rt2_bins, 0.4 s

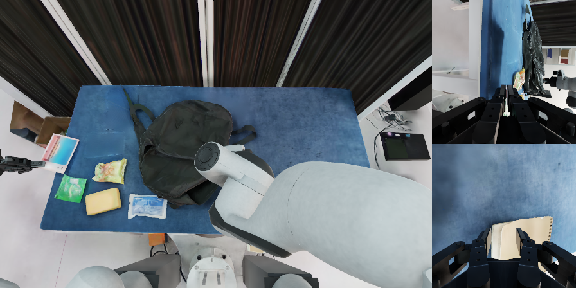R 334 -124 58, -3 -43 -90, -5 -90 43, 35. L 406 620 44, 16 -93 -33, 5 -33 94, 3. Camera 181 -2 840, 37 0 -93, 1 -100 1

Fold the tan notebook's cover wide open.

0 128 126 119 128 128 128 150 123 111 165 130 128 120 255
